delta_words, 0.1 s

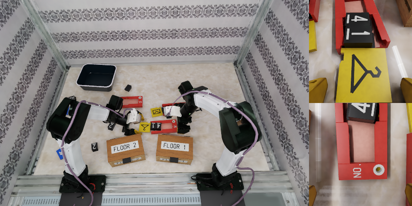R 93 834 445, -34 94 -3, -6 1 100, 93. L -97 879 445, 83 56 -7, -9 1 -100, 77. Camera 893, -2 83 56, 100 3 0

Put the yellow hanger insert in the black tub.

R tipaway 0 open 1 L right 0 tipaway 0 close 3
